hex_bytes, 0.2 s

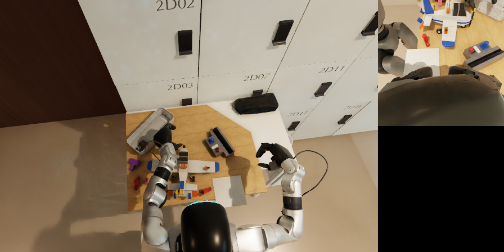R 271 919 336, -76 64 -6, -8 1 100, 23, tips -29 68 130, -28 98 125, -56 43 54. L -56 1006 484, 54 75 37, -39 -17 91, 69, tips 11 43 131, 8 121 134, 43 42 58. Camera 1115, 0 88 47, 100 0 0

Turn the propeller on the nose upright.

800800800800800800B1C80080080080080080080080080080080080080080080038F800800800800800800800800800
